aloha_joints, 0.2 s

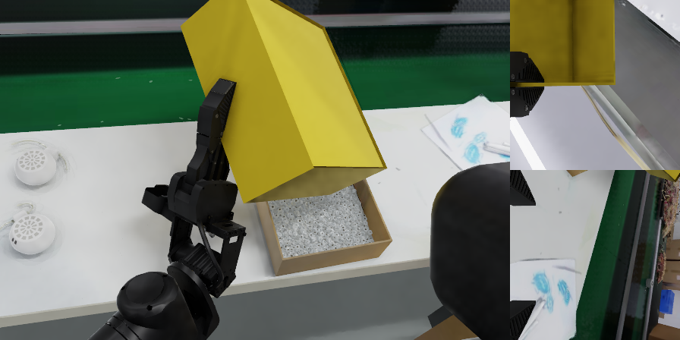R joints 27 -21 -49 -134 -10 51 61, 379 -437 132, 76 33 -57, 40 -92 0, 108. L joints -7 38 -45 -112 140 -1 -55, 445 96 285, 65 -29 71, -34 72 60, 4. Camera 34 185 712, 54 -20 -82, -18 -98 12
[-0.119, 0.668, -0.785, -1.951, 2.446, -0.024, -0.967, 0.04, 0.469, -0.359, -0.848, -2.345, -0.177, 0.893, 1.063, 1.00]

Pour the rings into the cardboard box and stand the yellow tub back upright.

[-0.173, 0.769, -0.747, -1.987, 2.406, 0.004, -0.918, 0.00, 0.469, -0.359, -0.848, -2.345, -0.177, 0.893, 1.063, 1.00]
